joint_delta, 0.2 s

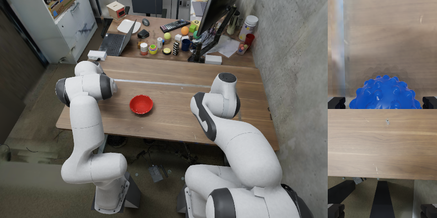R joints 0 -38 1 -159 1 120 44, 324 -244 307, -2 0 -100, 3 -100 0, 78. L joints 11 43 7 -104 -10 147 71, 609 452 31, 0 -1 -100, -2 -100 1, 78. Camera -164 -37 1103, 53 4 -85, 9 -100 2

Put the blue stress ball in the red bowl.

L498501502502503497496500
